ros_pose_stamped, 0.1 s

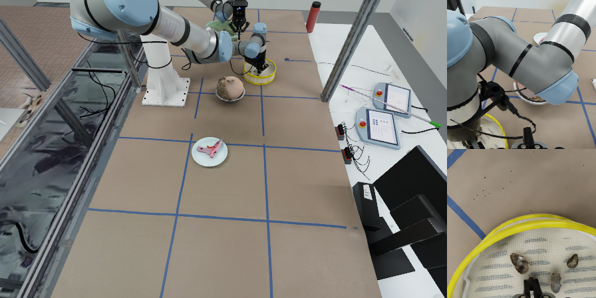R 585 187 43, 12 14 -98, -76 65 0, 9. L 436 216 259, 5 -71 -71, -100 -7 0, 0. Camera 422 -1139 995, -3 58 -82, 100 6 0
right_pose: {position: {x: 0.5847, y: 0.1868, z: 0.0434}, orientation: {x: -0.414, y: 0.905, z: 0.040, w: 0.085}}
right_gripper: {position: 0.0093}
left_pose: {position: {x: 0.4356, y: 0.2157, z: 0.2594}, orientation: {x: 0.677, y: -0.629, z: 0.282, w: 0.260}}
left_gripper: {position: 0.0000}

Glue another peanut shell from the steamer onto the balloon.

right_pose: {position: {x: 0.5847, y: 0.1869, z: 0.0444}, orientation: {x: -0.414, y: 0.905, z: 0.039, w: 0.085}}
right_gripper: {position: 0.0002}
left_pose: {position: {x: 0.4356, y: 0.2156, z: 0.2594}, orientation: {x: 0.677, y: -0.629, z: 0.282, w: 0.260}}
